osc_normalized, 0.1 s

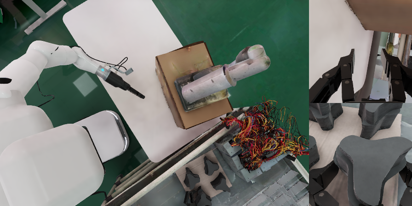R 469 -507 216, 83 27 -49, 31 -95 0, 82. L 373 115 112, 55 -75 -37, 22 -30 93, 39. Camera 390 -27 1220, 3 7 -100, 92 -40 0

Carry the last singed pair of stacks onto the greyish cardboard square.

[-0.001, -0.003, -0.001, 0.000, 0.000, 0.000, 0.13, 0.000, 0.000, 0.000, 0.000, 0.000, 0.000, 0.19]
